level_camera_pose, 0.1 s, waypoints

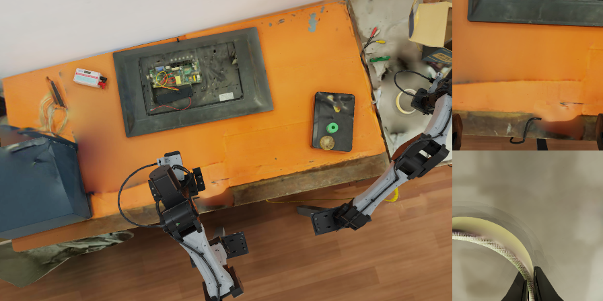R 712 1380 325, 6 100 8, 87 -1 -49, 6. L -141 1104 54, -14 88 45, 97 2 25, 98. Camera 1408, 0 99 11, 100 0 0
R678845331506600508587499451006 L465776263486588545597502525098

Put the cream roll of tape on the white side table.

R678847331506600507586499450000
